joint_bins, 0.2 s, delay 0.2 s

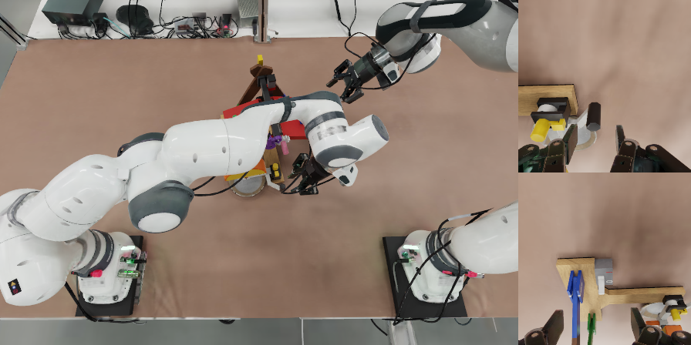R joints 9 17 7 -119 51 128 60, 528 -231 176, -13 63 -77, -98 -20 0, 70. L joints -65 61 -18 -49 17 80 2, 213 -85 115, -9 48 -87, -98 -20 -1, 42. Camera -53 19 934, 35 1 -94, 0 -100 -1

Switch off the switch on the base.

128 128 128 128 128 128 128 209 135 99 127 88 124 140 127 208
